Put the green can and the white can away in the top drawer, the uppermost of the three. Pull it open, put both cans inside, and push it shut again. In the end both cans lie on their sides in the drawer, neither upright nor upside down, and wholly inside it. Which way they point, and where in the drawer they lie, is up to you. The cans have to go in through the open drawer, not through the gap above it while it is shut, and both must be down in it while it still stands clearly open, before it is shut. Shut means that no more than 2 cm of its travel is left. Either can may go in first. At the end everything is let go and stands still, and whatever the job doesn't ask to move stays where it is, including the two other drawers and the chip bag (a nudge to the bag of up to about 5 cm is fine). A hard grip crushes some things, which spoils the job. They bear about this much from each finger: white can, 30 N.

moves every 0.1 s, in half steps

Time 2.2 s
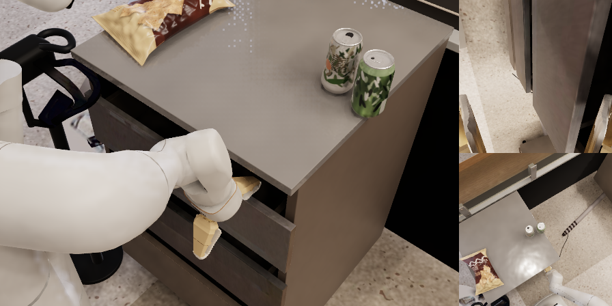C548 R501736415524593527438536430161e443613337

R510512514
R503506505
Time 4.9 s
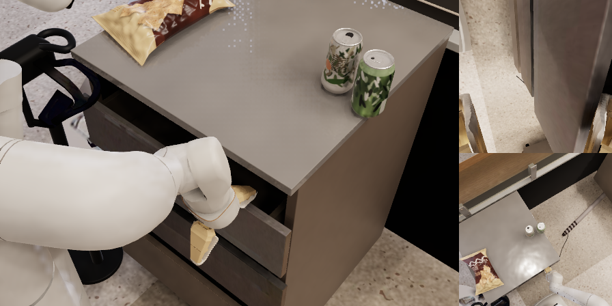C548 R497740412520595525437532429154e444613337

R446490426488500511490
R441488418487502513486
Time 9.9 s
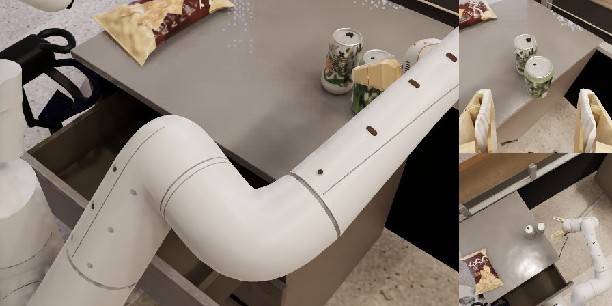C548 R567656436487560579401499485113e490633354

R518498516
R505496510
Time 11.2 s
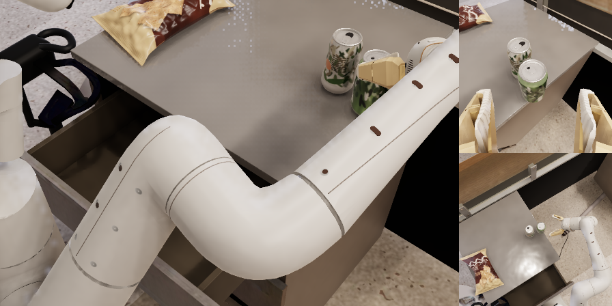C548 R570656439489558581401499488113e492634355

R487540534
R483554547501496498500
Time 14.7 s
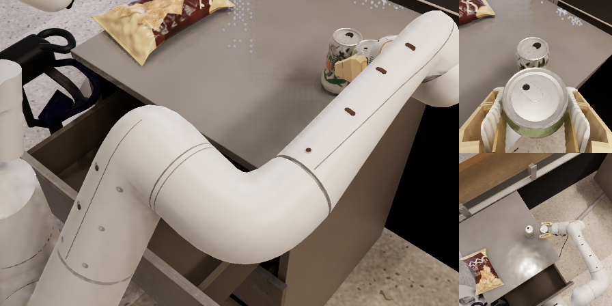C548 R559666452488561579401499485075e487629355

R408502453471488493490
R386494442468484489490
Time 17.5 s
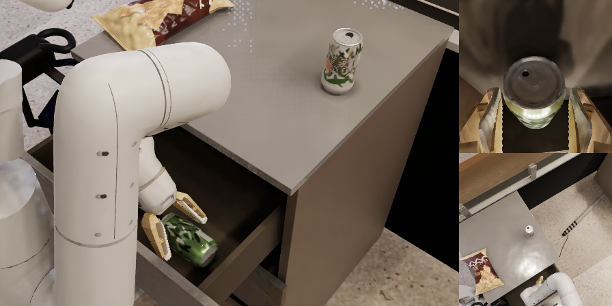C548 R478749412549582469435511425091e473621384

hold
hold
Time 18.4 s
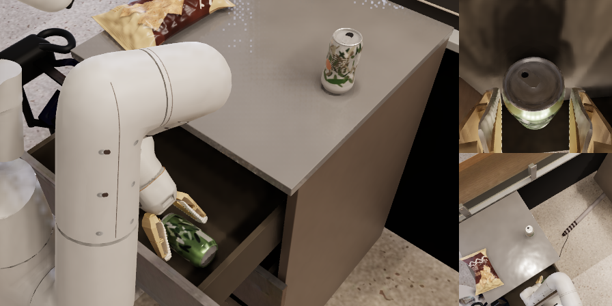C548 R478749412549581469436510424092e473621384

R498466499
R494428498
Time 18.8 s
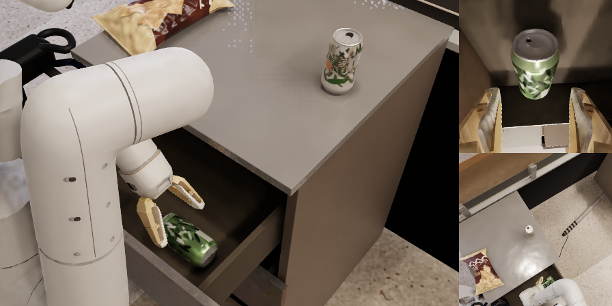C548 R477736411549581468436508423092e466617373

R518370489501488496500
R529366482502486494500
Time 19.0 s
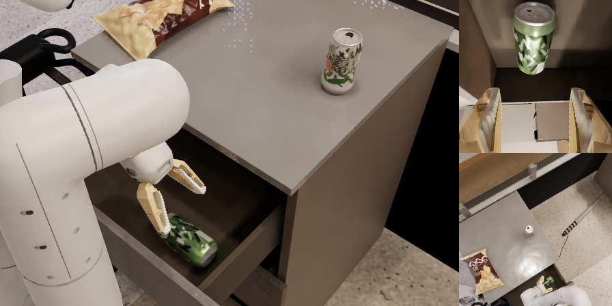C548 R480720410552580470443507419092e456613357

R534368480502484494500
R537370478500484494500
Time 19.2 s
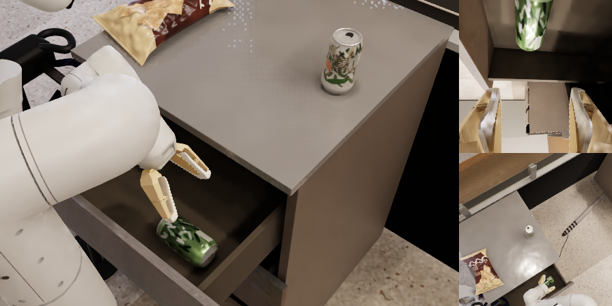C548 R484706408555579473449507414092e447613345

R537368476501484492500
R541370484501480492500
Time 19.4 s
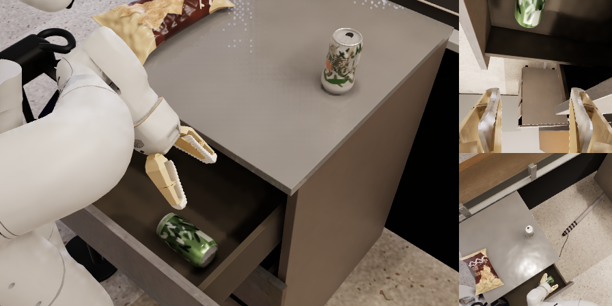C548 R488693406559577477456506410092e440613336

R543372491500478494500
R554382514500472494520
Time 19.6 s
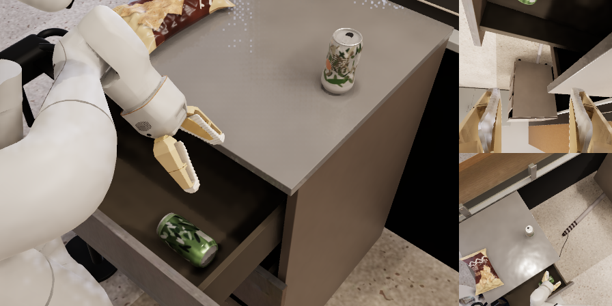C548 R494680406563576481465506406097e437614330

R565390534499466491520
R573416561499462489510
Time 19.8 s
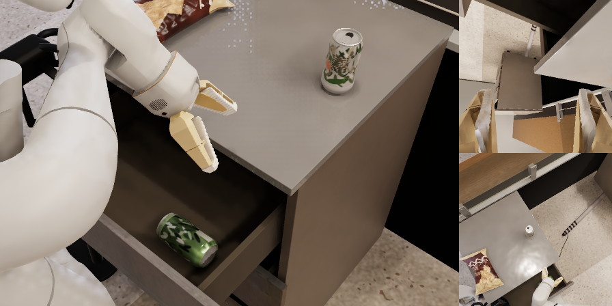C548 R502669411568573489479505402112e437615328

R577436580499458489500e514494515
R578458595497456489500e522490530
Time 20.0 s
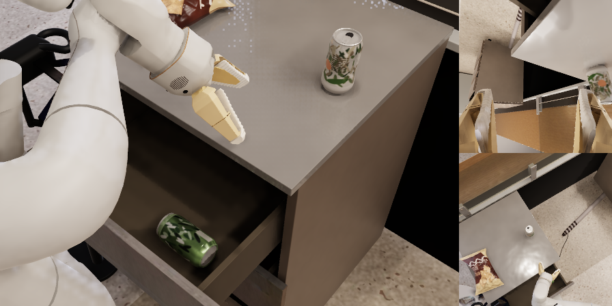C548 R510663421572569501497505400112e439614330

R580474596499460489500
R580484602499460491500
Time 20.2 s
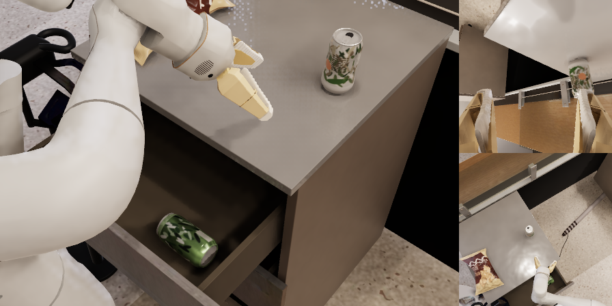C548 R519660431574566512512504401112e443614333

R580482604499460489500
R578484603501460490500
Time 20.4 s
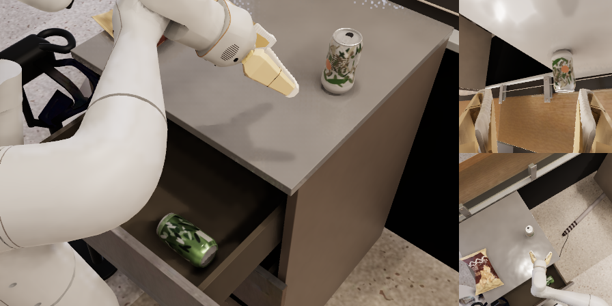C548 R527657443574563524528503404112e448613337

R575484600501460490500
R565488584502466492500
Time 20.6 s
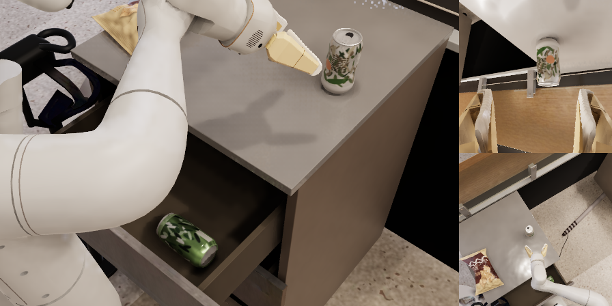C548 R534655453572560535542502409112e452613341

R553490570504472495500
R538492546501482496500
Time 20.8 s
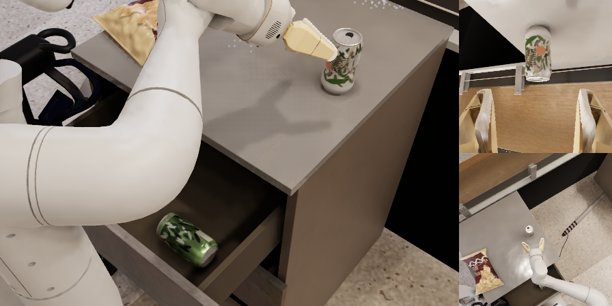C548 R538654459570558541549502413112e454613343

R524496529501490496500
R512498516
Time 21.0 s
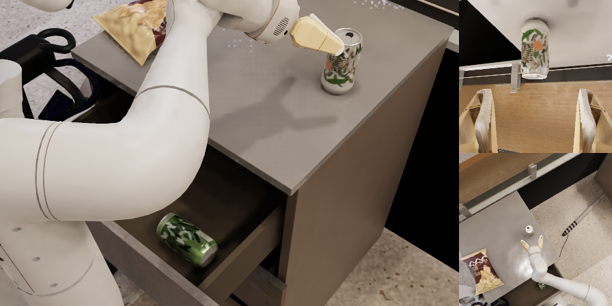C548 R541654462570557544553501415112e456613344

R503500505
hold
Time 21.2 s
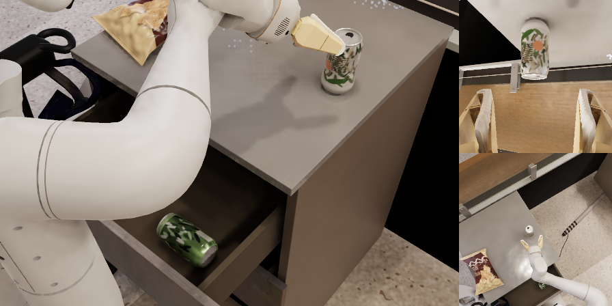C548 R542654462569557544553501415112e456613345

R499498504
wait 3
R507510504
R516520509
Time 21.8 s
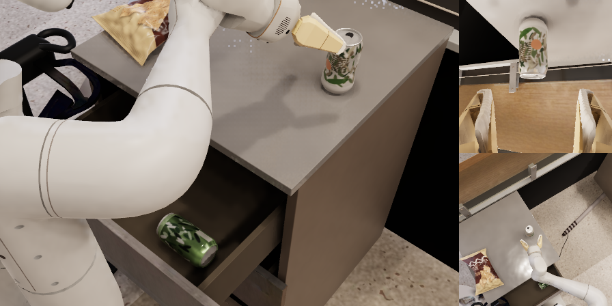C548 R542655463569556545553502415112e457613346

R530546516
R543564522
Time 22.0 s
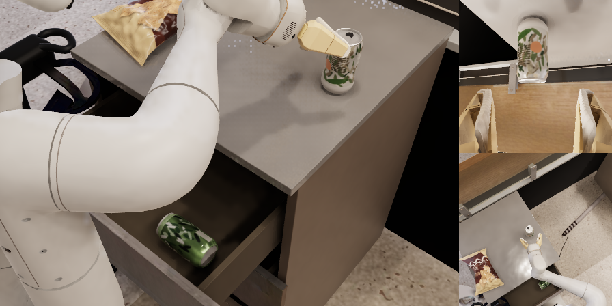C548 R545657465570556545553502415112e458613347

R549576524499500504500
R550578527
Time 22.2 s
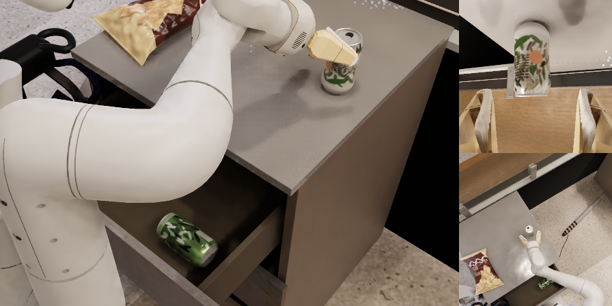C548 R551666469569556546554503416112e463614353

R549566524497502501494
R547558524497502501494
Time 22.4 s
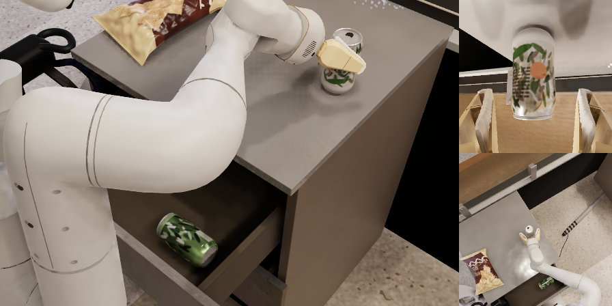C548 R556672471569557545553503415108e466615357

R534536519499500502490
R522526511499500502493
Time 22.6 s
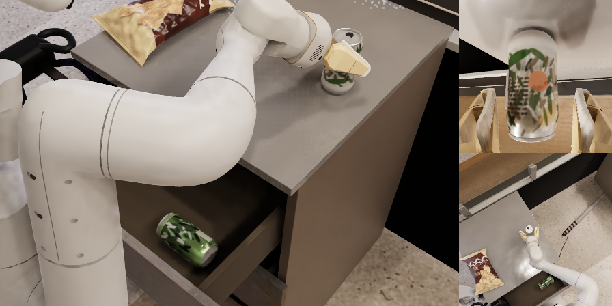C548 R558675473569557545553503415103e469615360

R511510506500500500487
R504504501500500500487
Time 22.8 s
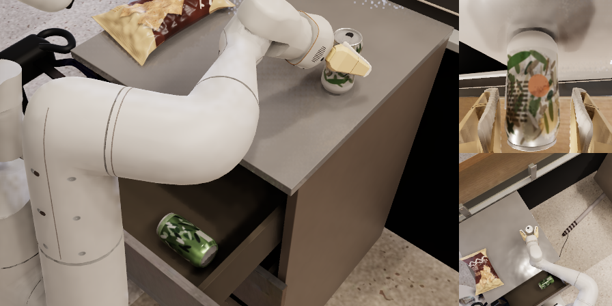C548 R559677474569557545553503415092e469616361

R503500499500500500487
R503500499500500500487
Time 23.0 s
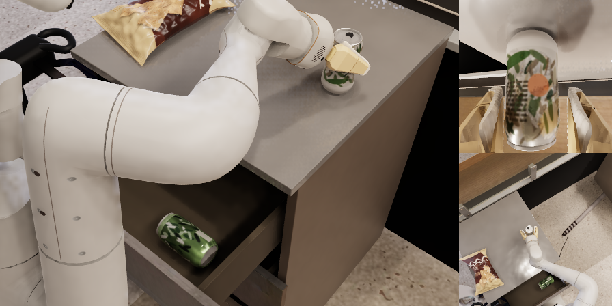C548 R560676474569557545553503416083e469616361

R501500498500502500487
R501500498500502500487
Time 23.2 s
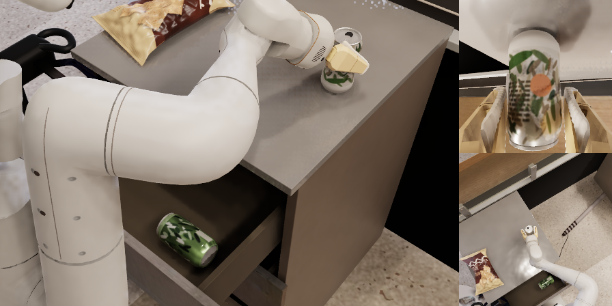C548 R560676474569557545553503415073e469616361

R500500500500500500487
R500500500500500500487
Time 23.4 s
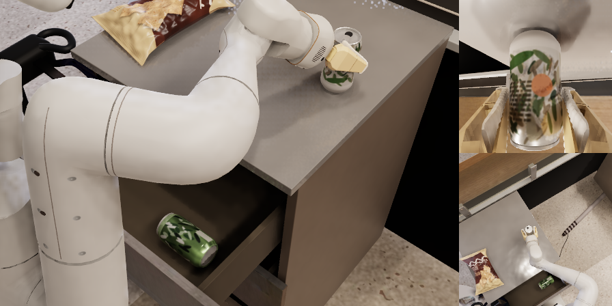C548 R560676474569557545553503415068e469616361

R500500500500500500487
R501500498500500500487
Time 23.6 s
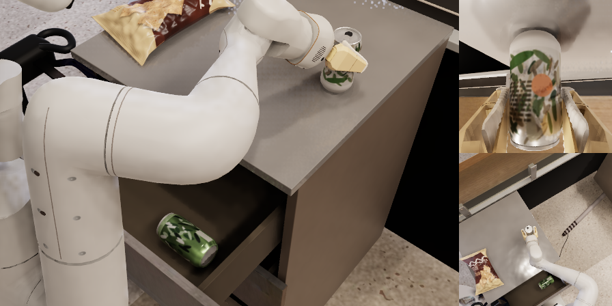C548 R560676474569557545553503415067e469616361

R501500498500500500494
R500500500500500500494
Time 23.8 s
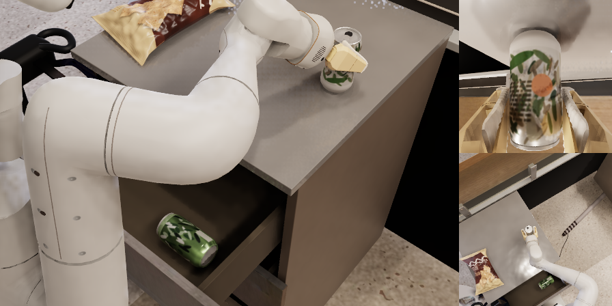C548 R560676474569557545553503415067e469616361

R497488495500500500494
R496476492500500500504
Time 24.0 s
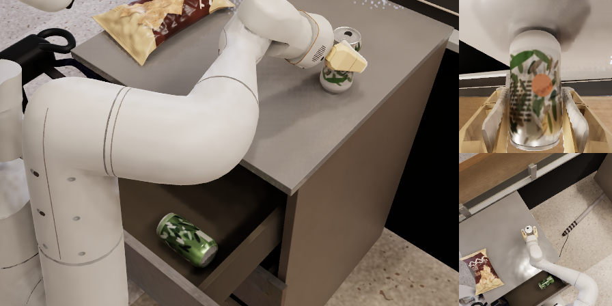C548 R559676473568557545553503416067e469616361

R494456487
R490444484
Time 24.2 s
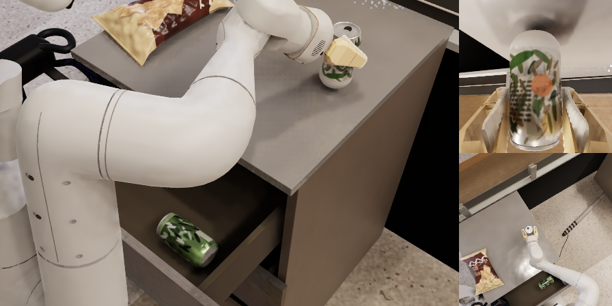C548 R558671472568558545553502416067e468615359

R492450487
R495464490
